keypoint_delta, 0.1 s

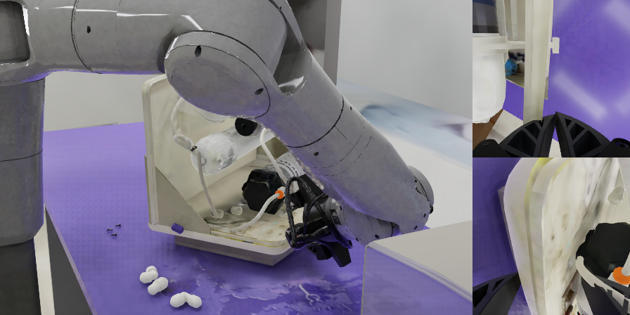R 112 404 911, -34 48 81, -45 -84 30, 50. L 13 170 1251, 7 99 12, -89 0 45, 11. Camera 468, 0 31 95, 100 -1 0

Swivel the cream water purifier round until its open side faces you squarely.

R488502495495497499503503499 L507503498512500494492500502
